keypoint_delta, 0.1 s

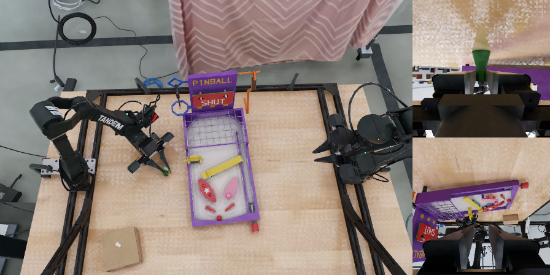R 300 778 313, -72 70 -1, 1 -1 -100, 21. L -158 961 343, 65 43 -63, 70 0 72, 16. Camera 997, -2 90 43, 100 2 0

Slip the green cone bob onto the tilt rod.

R500500500500500495500500504 L499491501497500495506501504
